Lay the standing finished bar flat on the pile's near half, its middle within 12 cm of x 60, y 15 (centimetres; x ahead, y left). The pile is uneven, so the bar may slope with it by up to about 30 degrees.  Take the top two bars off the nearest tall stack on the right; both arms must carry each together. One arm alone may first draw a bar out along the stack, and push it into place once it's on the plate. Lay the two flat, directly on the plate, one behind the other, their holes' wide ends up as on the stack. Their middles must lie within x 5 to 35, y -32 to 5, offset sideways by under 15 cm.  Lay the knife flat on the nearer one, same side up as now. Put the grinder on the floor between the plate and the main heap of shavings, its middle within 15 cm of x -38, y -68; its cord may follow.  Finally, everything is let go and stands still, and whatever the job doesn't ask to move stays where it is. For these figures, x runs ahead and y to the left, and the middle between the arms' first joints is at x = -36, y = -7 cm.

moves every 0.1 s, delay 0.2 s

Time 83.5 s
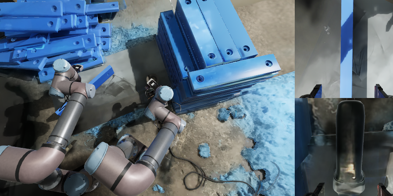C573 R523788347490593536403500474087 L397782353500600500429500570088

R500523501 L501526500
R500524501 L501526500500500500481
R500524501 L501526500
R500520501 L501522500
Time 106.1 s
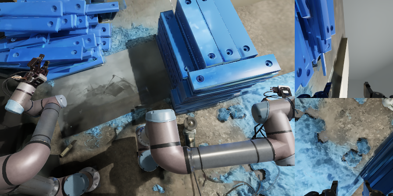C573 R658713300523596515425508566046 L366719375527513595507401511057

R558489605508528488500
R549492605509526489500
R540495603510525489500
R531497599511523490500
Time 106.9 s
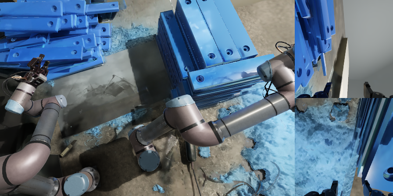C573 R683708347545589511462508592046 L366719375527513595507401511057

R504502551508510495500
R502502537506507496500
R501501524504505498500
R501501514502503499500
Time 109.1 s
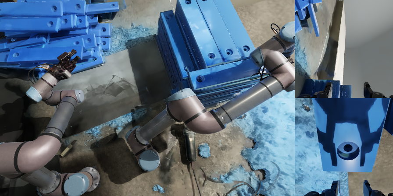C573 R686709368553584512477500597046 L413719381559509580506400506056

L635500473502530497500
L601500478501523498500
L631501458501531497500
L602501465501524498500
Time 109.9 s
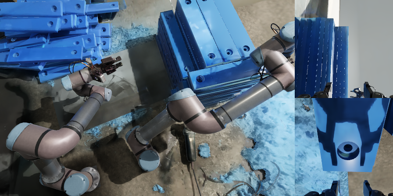C573 R686709368553584513477500597046 L476719368591504541503400501056

L609504427500530498500
L603505424500529498500
L587504431500525498500
L562503448500518499500
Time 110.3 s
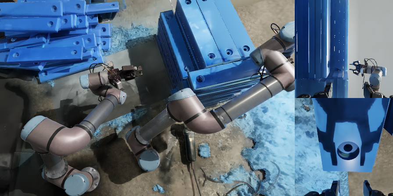C573 R686709368553584513477500597046 L504720352598502518502400500056

L538502467500512499500
L520501482500506500500
L510500491500503500500
L505500496
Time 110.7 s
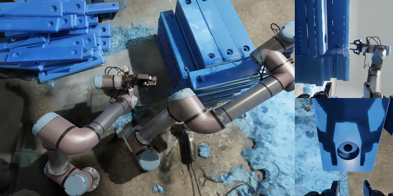C573 R686709368553584513477500597046 L521721339600501501501400500056

L503500498
L502499499
hold
hold
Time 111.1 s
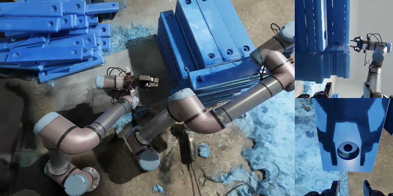C573 R686709368553584513477500597046 L523721337600501499501400500056

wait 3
R504503502
R508506504
R512510506
R512512506
R513512505
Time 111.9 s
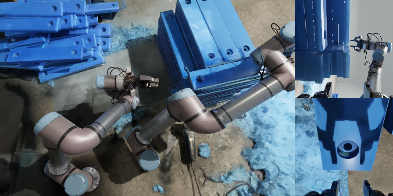C573 R687709368553584513477500597046 L523721337600501499501400500056

R512512505
R512512504
R511512504500500499500
R510512504
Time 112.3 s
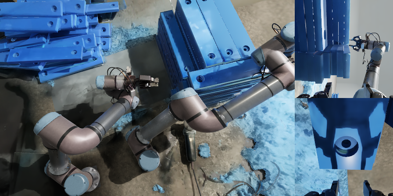C573 R689711370553584513477500597046 L523721337600501499501400500056

R509510503
R507511502
R505512502500500501500
R504512501
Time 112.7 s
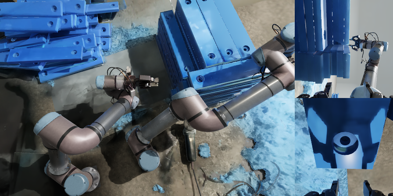C573 R691713371554583513477500597046 L523721337600501499501400500056

R503512500
R502511500
R501511500
R501509500500500501500
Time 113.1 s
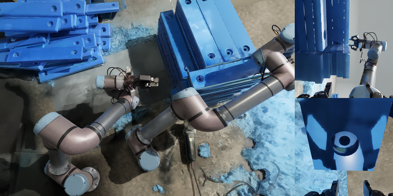C573 R692715371553584513477500597046 L523721337600501499501400500056

R500505500
R500504500
R500504499500501501500
R500504499
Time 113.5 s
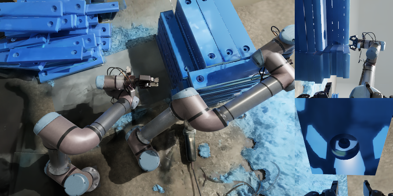C573 R692717371553584513477500597046 L523721337600501499501400500056

R499504499
R499504499
R499505499499500501500
R499504499
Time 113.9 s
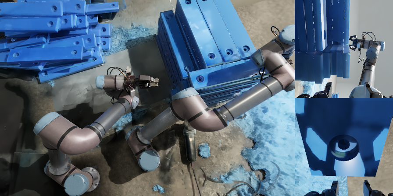C573 R692718371552584513477499597046 L523721337600501499501400500056

R499504499
R499505499
R499504499
R499503500
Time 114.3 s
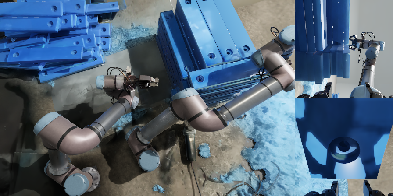C573 R692719371552585512477500597046 L523721337600501499501400500056

R499502500
hold
hold
hold
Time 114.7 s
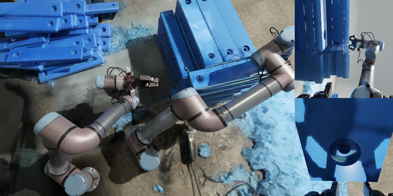C573 R692720371552585512477500597046 L523721337600501499501400500056

hold
R496500499500500502500
R492501498499500504500
R489502497499500505500
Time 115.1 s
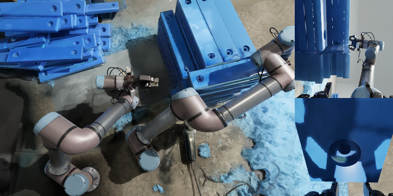C573 R692720371552585512477500597046 L523721337600501499501400500056

R487501496499500506500
R486502495499500506500
R485501495499501506500
R484501494499501507500
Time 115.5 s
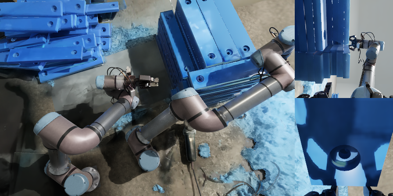C573 R690721370549587511477500597046 L523721337600501499501400500056

R484501493499501507500
R483502492499501507500
R483501492498502507500
R482501491498502507500
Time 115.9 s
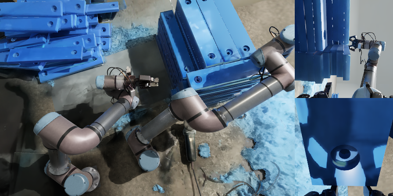C573 R686720369545589511477500597046 L523721337600501499501400500056

R479504489498502509500
R478503488498502509500
R478503487498503509500
R480503487499503508500
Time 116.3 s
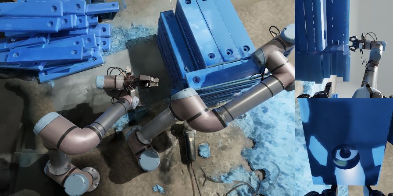C573 R683720368542590509478500598046 L523721337600501499501400500056

R482503488499503507500
R483503488499503507500
R483503487499503508500
R483502486499504508500
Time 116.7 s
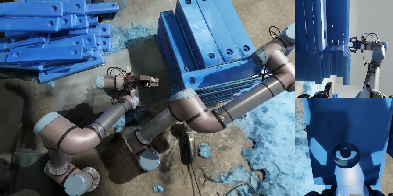C573 R678720365536593507480500598046 L523721337600501499501400500056

R482502485498504508500
R482502484498505508500
R482502484499505508500
R482501483499505508500
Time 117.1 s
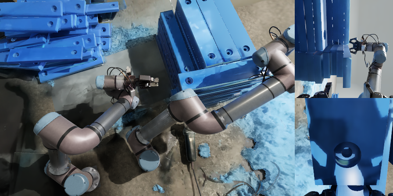C573 R674721362530595506483500599046 L523721337600501499501400500056

R479501480499506509500
R478501479499506509500
R480501481499506508500
R482501481499506508500
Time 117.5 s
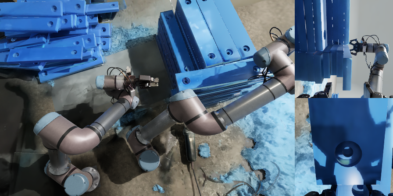C573 R671721359525597504486500599046 L523721337600501499501400500056

R482500482499506507500
R483500482499506507500
R484500483499506507500
R488501486500505505500
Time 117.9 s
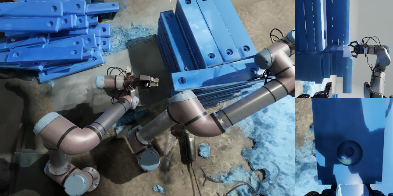C573 R666721355519598502491500600046 L523721337600501499501400500056

R489501487500505505500
R489501488500504505500
R490501489500504505500
R490501489500504504500
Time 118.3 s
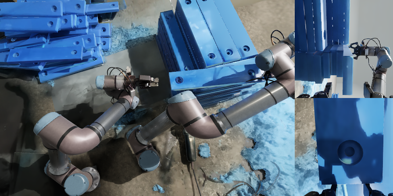C573 R663721351515599501495500600046 L523721337600501499501400500056

R491502489500504504500
R491502490500504504500
R492502490500503504500
R492502491500503503500
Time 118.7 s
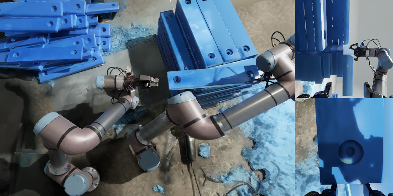C573 R661721349512599500498500600046 L523721337600501499501400500056

R493502492500503503500
R494502493500503503500
R494501493500503502500
R495501494500502502500
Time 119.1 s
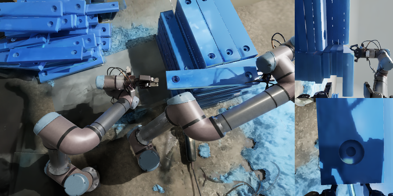C573 R659721347509600500500500600046 L523721337600501499501400500056

R495500494
R496500495500502502500
R497501496
R497501496
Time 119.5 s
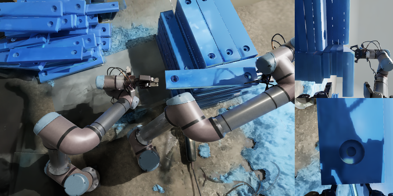C573 R657721345508600500502500600046 L523721337600501499501400500056

R497501496
R497502496
R497502496500502502500
R497501496
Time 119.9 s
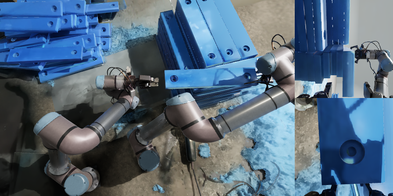C573 R657721345507600500503500600046 L523721337600501499501400500056

R497501496
R497500496
R497500496
R497501496500502502500
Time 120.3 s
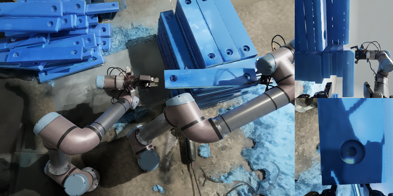C573 R656722344506600500504500600046 L523721337600501499501400500056

R497501496
R498502497
R498502498
R499502498
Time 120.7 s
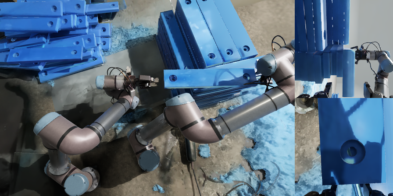C573 R656722343505600500505500600046 L523721337600501499501400500056

R499502499
R499502499
R500500500
hold
